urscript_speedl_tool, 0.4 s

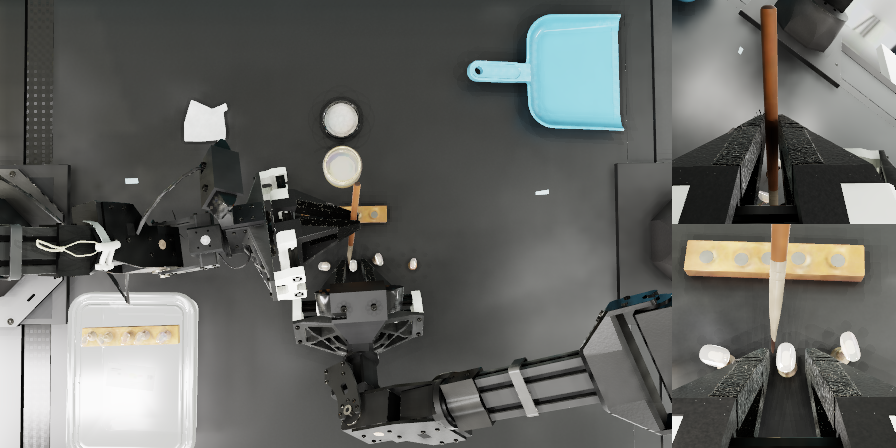R 13 763 -32, -5 68 73, 100 0 7, 22. L 6 669 24, 98 11 15, 19 -57 -80, 4. Camera 778, -1 100 3, 100 1 0

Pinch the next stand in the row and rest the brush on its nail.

speedl(in_tool([0.002, 0.000, 0.001, 0.00, 0.01, 0.01]), a=5) # right
rq_move(238) # right
speedl(in_tool([-0.009, -0.007, 0.019, 0.00, 0.01, 0.00]), a=5) # left
rq_move(255) # left
